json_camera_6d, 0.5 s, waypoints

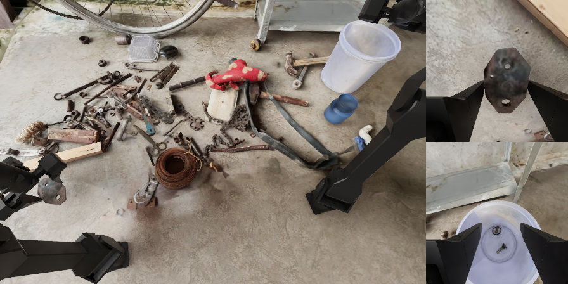R 527 -370 609, 26 -31 91, 93 32 -16, 56. L -483 143 588, 1 44 90, 62 -71 34, 58. Camera 653, 0 -42 -91
{"right": {"position": [0.527, -0.370, 0.609], "rotation": [0.246, -0.895, -0.373, 0.934, 0.322, -0.156], "gripper": 0.056}, "left": {"position": [-0.483, 0.143, 0.588], "rotation": [-0.787, -0.550, 0.279, 0.617, -0.710, 0.340], "gripper": 0.058}}

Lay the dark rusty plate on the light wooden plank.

{"right": {"position": [0.527, -0.370, 0.609], "rotation": [0.246, -0.894, -0.373, 0.934, 0.322, -0.156], "gripper": 0.056}, "left": {"position": [-0.509, 0.087, 0.618], "rotation": [-0.991, -0.111, 0.071, 0.131, -0.892, 0.432], "gripper": 0.017}}
